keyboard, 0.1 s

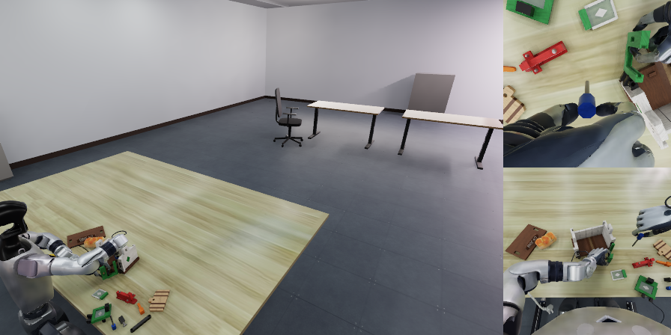R -648 921 1026, 0 100 -3, -69 3 72, 15, tips -6 81 132, -3 109 131, -11 81 87, -26 81 86, -39 85 77. L -751 1060 1039, 48 71 -52, 73 1 68, 23, tips 3 79 133, 2 116 134, 12 82 88, 27 82 88, 40 85 79. Camera 1109, 0 41 91, 100 0 0

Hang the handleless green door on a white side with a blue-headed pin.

R> x15 L> x23
